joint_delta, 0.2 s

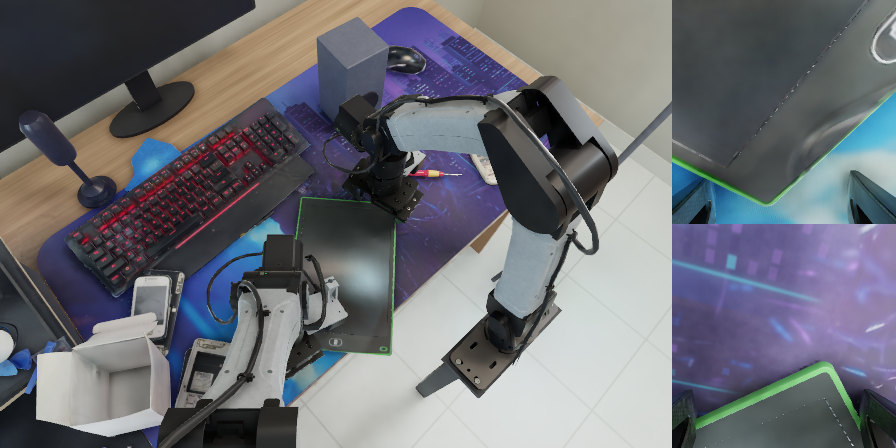R joints -2 105 61 -47 1 74, 306 -242 13, 0 -2 -100, -97 -25 0, 82. L joints -41 102 58 -47 -2 56, 219 48 13, 0 4 -100, -99 13 0, 66. Camera 53 90 766, 33 -29 -90, -66 -75 0

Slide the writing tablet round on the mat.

R493469472528486497501 L513496510490533476501
